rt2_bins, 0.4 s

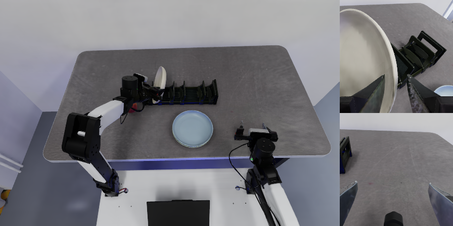R 238 -316 119, 97 -15 -21, -14 -99 2, 85. L 416 89 159, 59 -69 -43, -63 -72 29, 27. Camera -193 31 904, 54 2 -84, -1 -100 -3

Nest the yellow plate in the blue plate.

0 128 128 128 128 128 128 0 131 124 125 128 129 128 255
